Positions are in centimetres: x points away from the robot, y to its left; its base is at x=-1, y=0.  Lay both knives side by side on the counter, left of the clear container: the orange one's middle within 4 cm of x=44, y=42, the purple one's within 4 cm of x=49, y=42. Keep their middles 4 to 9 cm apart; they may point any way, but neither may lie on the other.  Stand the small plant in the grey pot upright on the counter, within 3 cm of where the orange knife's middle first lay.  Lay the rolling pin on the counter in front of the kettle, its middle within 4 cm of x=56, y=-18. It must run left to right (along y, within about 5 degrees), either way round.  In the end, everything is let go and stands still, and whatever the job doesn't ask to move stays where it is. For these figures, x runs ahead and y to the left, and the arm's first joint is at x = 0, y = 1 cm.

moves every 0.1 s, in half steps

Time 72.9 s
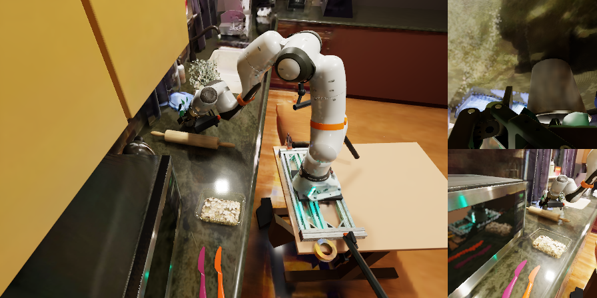C547 R451706493463579549420500440089e560588433

hold
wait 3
R500498500500500500460
R500498500500500500460
R500498500500500500460
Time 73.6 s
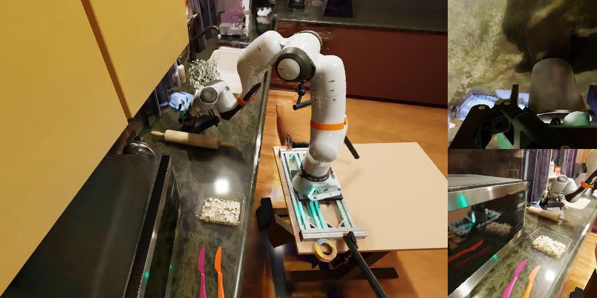C547 R451706493463579549420500440072e560588433

R500500500500500498460
R500500500500500498460
R502500500500500498460
R502482500500500498460
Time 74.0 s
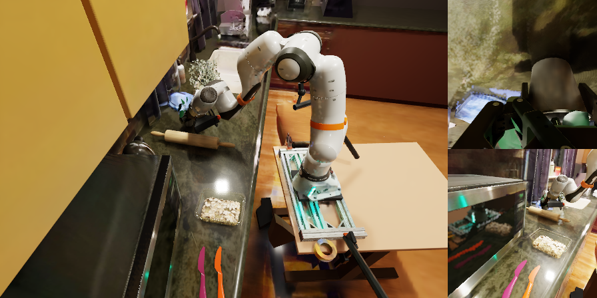C547 R451706493463579549420500440057e560588433

R502466500500500498460
R502448500
R504434500
R510444500
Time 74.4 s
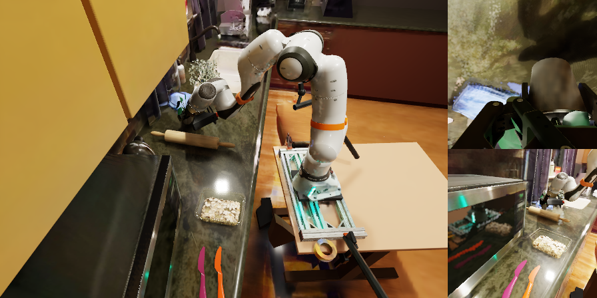C547 R449701493462579548421499439057e562587432

R516462502
R522480500
R524492498
R524494498
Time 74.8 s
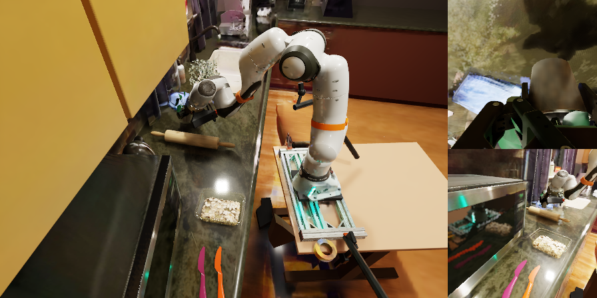C547 R449698493461578549421499439057e563586431

R522492498
R520490498
R514490498
R510494498
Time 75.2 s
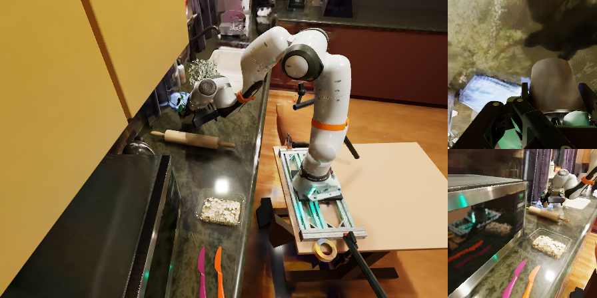C547 R451697493463579549420500440057e565585431

R504498500
hold
R496504502
R496502502
R496502502
R496502502
R496502502
R496502502
R496502502
R496502502
R514502522500504502490
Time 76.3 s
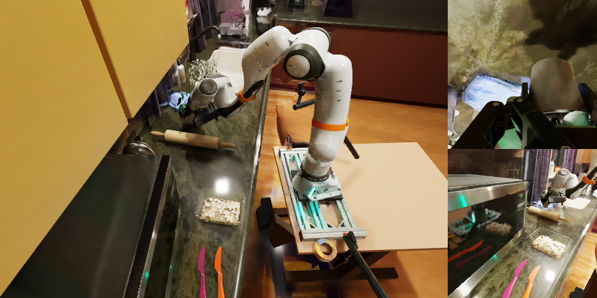C547 R452697493464579549420501440057e566585431

R535502541500506502490
R569500573500514502490
R597500595500520502490
R616494606500526502490
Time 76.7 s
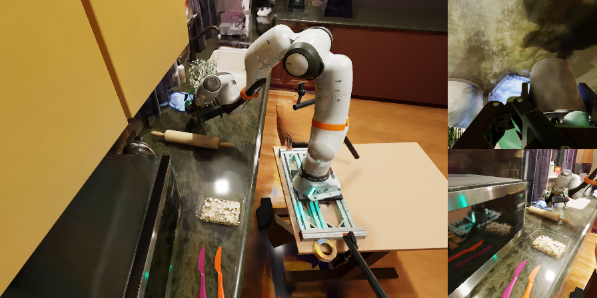C547 R462698505469579553415502447057e567585432

R626490608498530504490
R628486606498532506490
R628486604498536506490
R625486600498536508490
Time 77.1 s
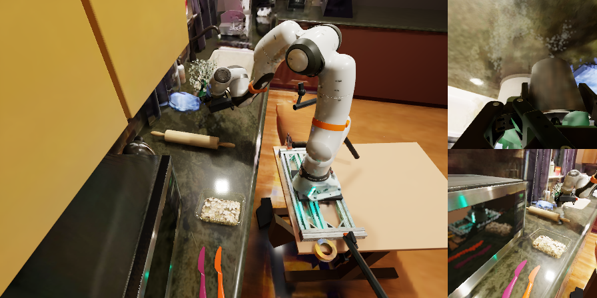C547 R481697525479579557407503462057e572583435

R623488600498536508490
R613494592498530506490
R603500584498524506490
R569522555500514506490
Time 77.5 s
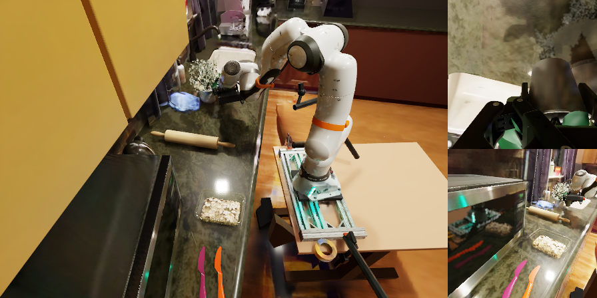C547 R499696541489579560402503478057e575583438

R538544531500506506490
R510558510
R496562500498498506490
R488544500500498506490
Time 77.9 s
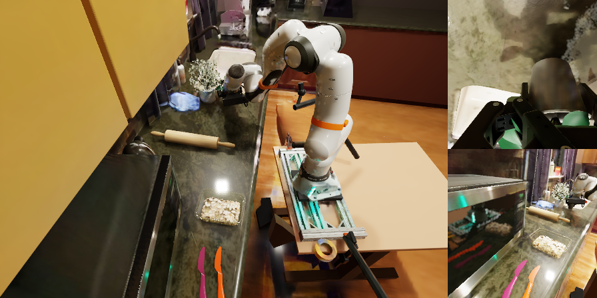C547 R505704543490580560402502480057e573585440

R484522502500498506490
R482506504502498506490
R482500504502496506490
R484500502502496506490
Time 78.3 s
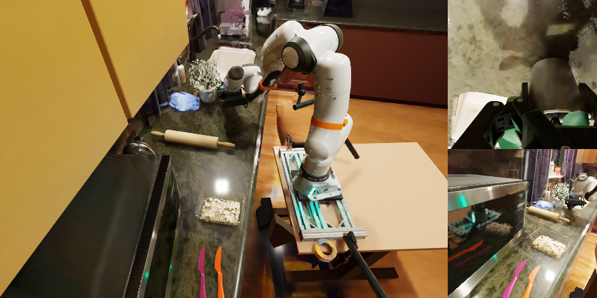C547 R504705543490580559402502480057e572586442

R486500502502498506490
R488502502
R492502502
R494502502
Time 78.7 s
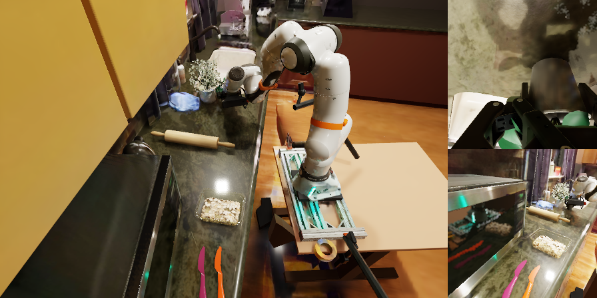C547 R503706543488579560402500479057e571586442

hold
hold
hold
hold
hold
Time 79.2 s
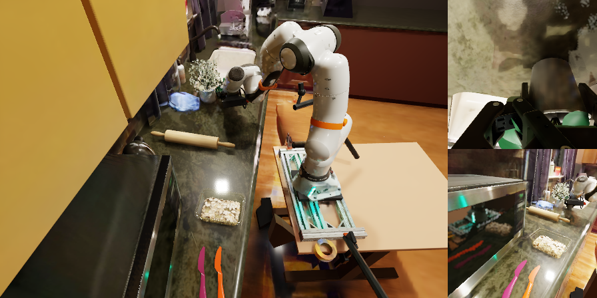C547 R502706544487579560402500480057e571586442

R502498498500500500532
R502498498500500500532
R502498498500500500532
R502498498500500500524
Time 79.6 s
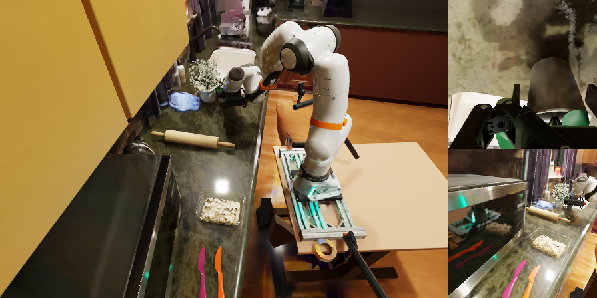C547 R502706544487579560402500479078e571586442

R502498498500500500515
R502498498500500500507
hold
hold
R506478480
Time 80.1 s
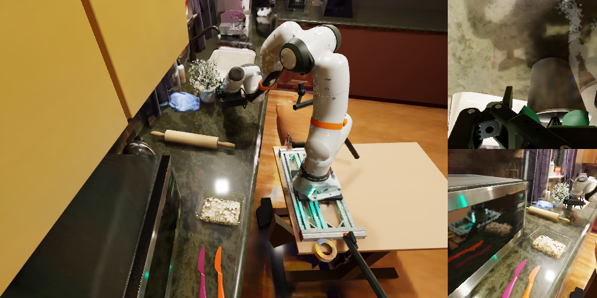C547 R502706544487579560402500479089e572586441

R509456462
R515422426
R522396394
R518394358496494492500
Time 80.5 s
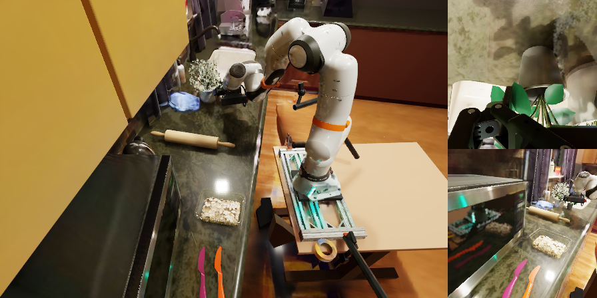C547 R500695537484578561402497478089e578582435

R514402334494488486500
R497434316488470472500
R485462310481456462500
R473488314475440454500
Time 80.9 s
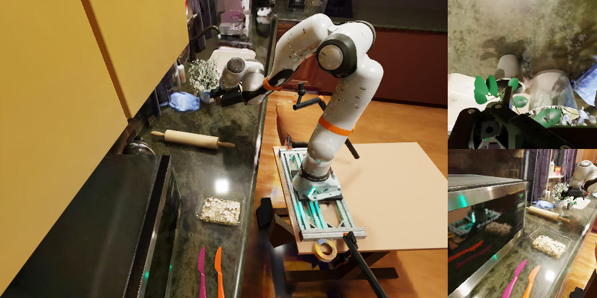C547 R495684512483582554407505463089e590576421

R467502320471430448500
R464508331471424446500
R460508337469420446500
R454506339469418446500
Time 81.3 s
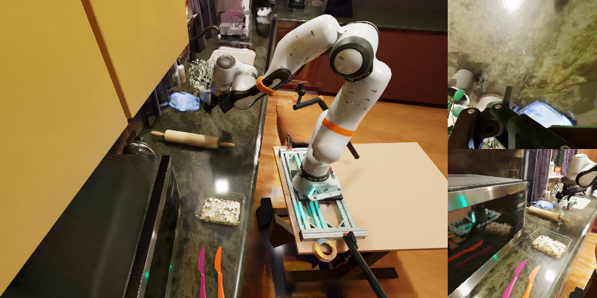C547 R488684487487592537430518430089e593575417

R446504339469418446500
R442504341471424450500
R436508343473432454500
R444512371477448464500
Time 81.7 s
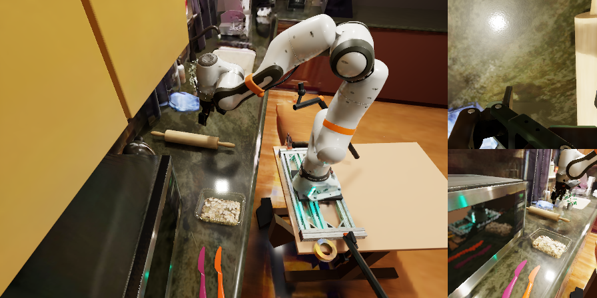C547 R479683464496597524465521409089e589576416

R452514395482462470500
R471514436486476478500
R485512462488486484500
R496510478488492490500
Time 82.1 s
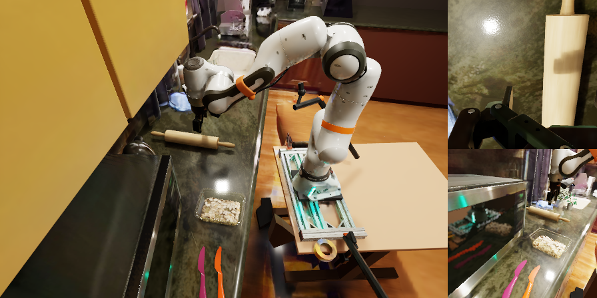C547 R474683455501598521477521405089e584577415

R502508482490496492500
R506508482490496492500
R506506484490496492500
R502506486492498494500
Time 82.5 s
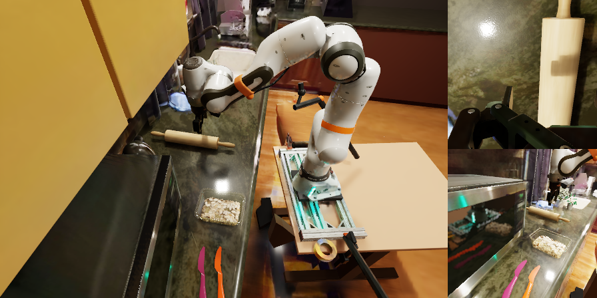C547 R475684454503598518478518404089e583577416

R500504490496498496500
R498504494
hold
hold
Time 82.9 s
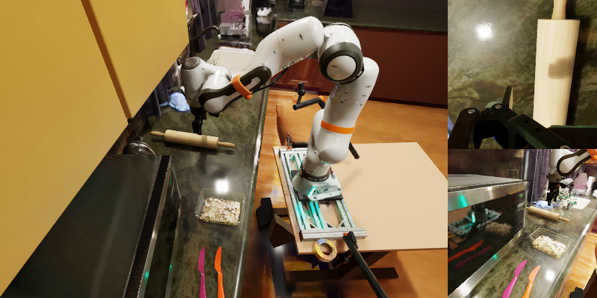C547 R474685453504598517480517404089e582577416

hold
R502498504
R502498504
hold
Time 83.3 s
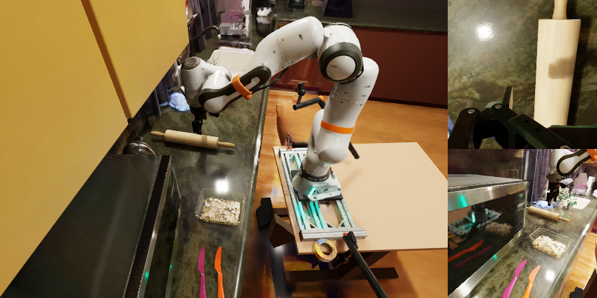C547 R474685453504598517479517404089e581577416

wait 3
R478516500
R456532501
R430558503
R412580505
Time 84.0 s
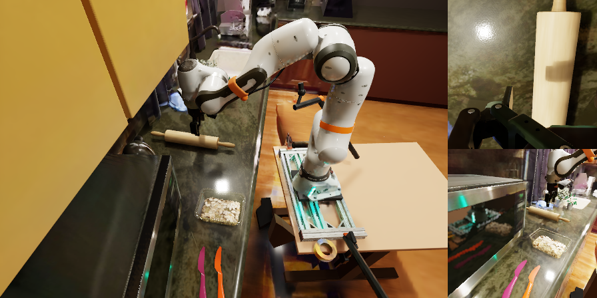C547 R471688453505598517480518404089e577578416

R416586507
R430586509
R448578511
R462570511500504504500
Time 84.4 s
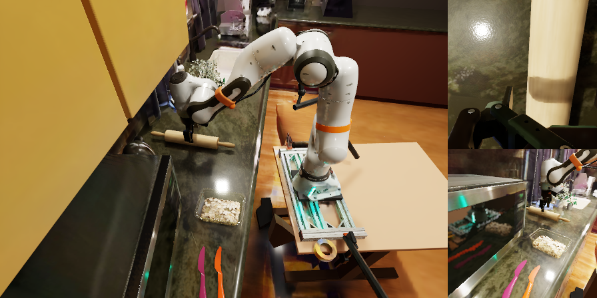C547 R463700454506598517482517403089e565583418

R474564510500504506500
R480560512500504506500
R484544508502504506500
R486528506502504506500
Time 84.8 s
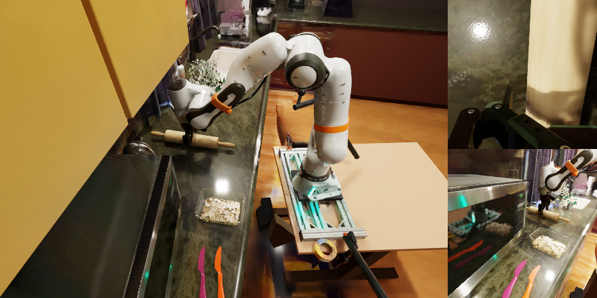C547 R462707455506598516482517403089e561585420

R488512502502504506500
R488504502502504506500
R488502502502504506500
R488504502502504506500
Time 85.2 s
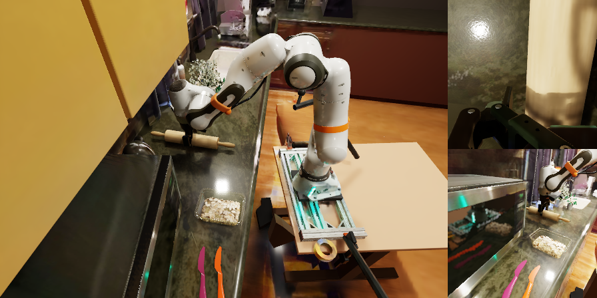C547 R461708455506599516481517403089e560586420

R492504502502504506500
R496506502
R500506502
R502504500
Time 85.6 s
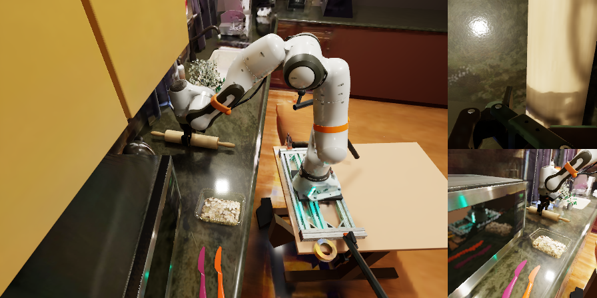C547 R460708456504599516479517404089e560586420

R504502498
R504500498
hold
hold
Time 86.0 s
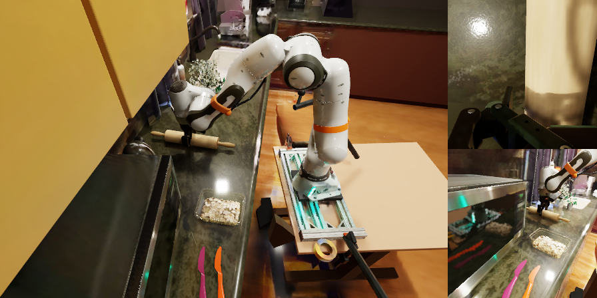C547 R460709455504599516479517404089e559586420

hold
R502496502
R502496502
R502496500
R502496500500498500460
R502496500500498500460
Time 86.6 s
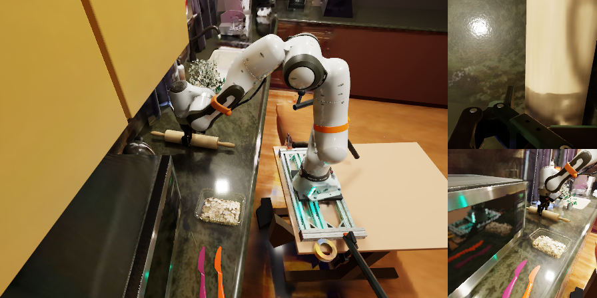C547 R460709455504599516479517404081e559586420

R502496500500498500460
R502498500500498500460
R502498500500498500460
R502498500500500500460
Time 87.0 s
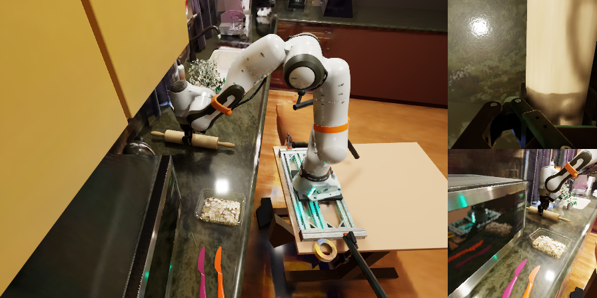C547 R460709455504599517479517404060e560586420

R502482500500500500460
R502464500500500500460
R502446500
R500430500
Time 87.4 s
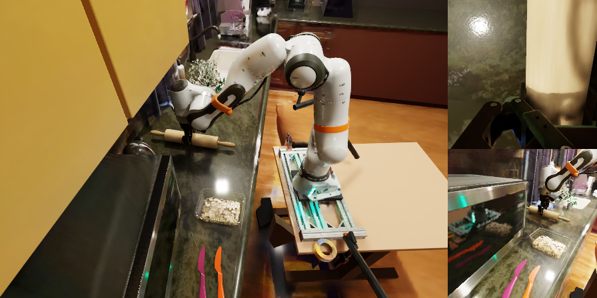C547 R460707455503599517479517404060e561585419

R502438500
R502452500
R502468500
R502478500
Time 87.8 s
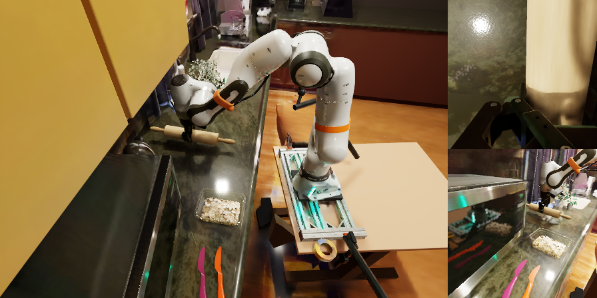C547 R461702456503599517478517404060e564584419

R498484500
R496488500
R494492498
R496496498
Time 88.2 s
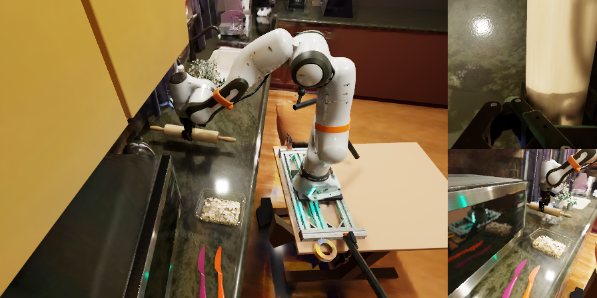C547 R461700456504598517479518404060e564584419

R496500496
R498502498
R498504498
R498504498
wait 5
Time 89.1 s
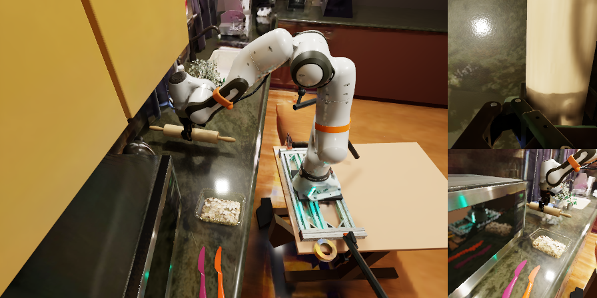C547 R460699455504599517479517404060e564584419

hold
R498502500498512500490
R498500500498524502490
R498498502498544504490
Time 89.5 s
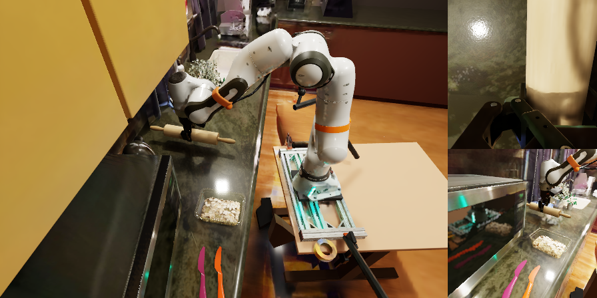C547 R461700455504599515474516405060e564584419

R496498504496560506490
R496498504496570506490
R496498504496576508490
R496498504496580508490
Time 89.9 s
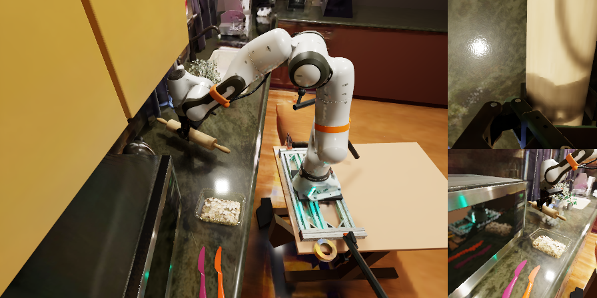C547 R460700454505599510444511418060e563584419

R496500502496582508490
R496500502494582506490
R496500502494584506490
R496500502494584506490
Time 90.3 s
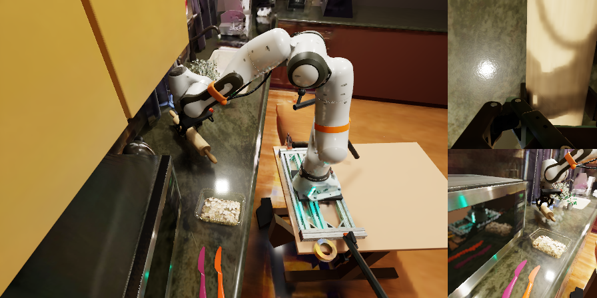C547 R460700454504600504416505446060e562584420

R498502502496584506490
R498502500496578506490
R498502500496574506490
R498522500498558506490
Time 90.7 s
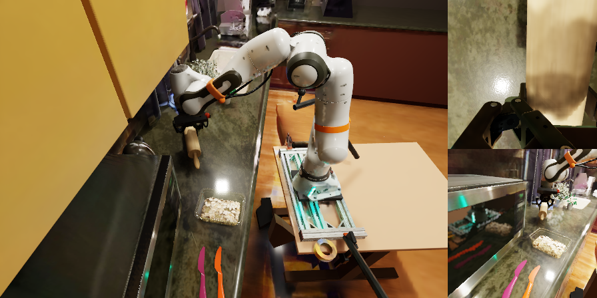C547 R459700454502600500402502480060e562585420

R496540500500546504490
R498554502502530504490
R496562502502520504490
R498548504502512504490
